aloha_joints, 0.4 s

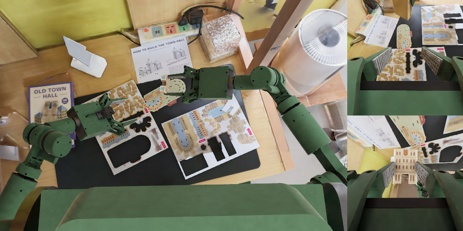R joints 117 -103 66 54 53 -54 -85, 441 14 144, 18 82 -54, -98 9 -19, 48. L joints -68 -93 117 -110 -14 56 49, 369 153 108, 37 -57 -73, -89 -45 -10, 69. Camera 69 10 1160, 26 -1 -97, -2 -100 0
[-1.190, -1.624, 2.046, -1.923, -0.238, 0.986, 0.849, 0.81, 2.048, -1.806, 1.159, 0.936, 0.926, -0.937, -1.477, 0.56]

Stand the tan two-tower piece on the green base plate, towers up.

[-1.190, -1.624, 2.046, -1.923, -0.238, 0.986, 0.849, 0.84, 1.996, -1.903, 1.503, 0.766, 1.043, -0.745, -1.743, 0.51]
